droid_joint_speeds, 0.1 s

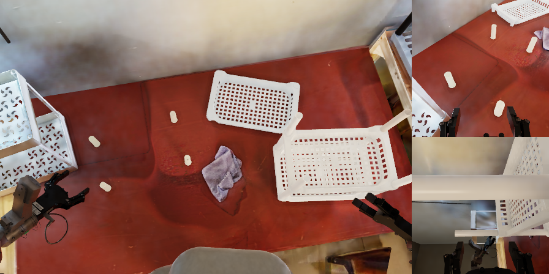R joints -77 42 52 -103 101 58 63, 215 -367 226, 64 76 0, 0 0 -100, 69. L joints 51 36 -45 -113 -27 13 -60, 304 373 126, 65 -56 -52, -65 -76 0, 70. Camera 106 21 1084, 31 -1 -95, -4 -100 0

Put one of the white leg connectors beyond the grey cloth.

[0.00, 0.00, 0.00, 0.00, 0.00, 0.00, 0.00, 0.01, -0.24, 0.10, 0.62, 0.27, 0.20, -0.49, 0.02, 0.00]
